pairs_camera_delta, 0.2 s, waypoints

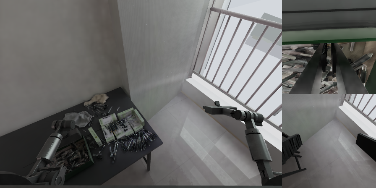R 532 101 1021, 0 -4 100, 100 -1 0, 96. L -519 402 1047, 3 70 72, 87 -37 32, 6. Base. Camera 1055, -3 -70 -72

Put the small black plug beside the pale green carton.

L: position x=+2 y=-14 z=-15 rotation rx=-0.1 ry=+0.0 rz=-0.1 grip=-3 | base forward=+0 left=+0 turn_left=+0.0
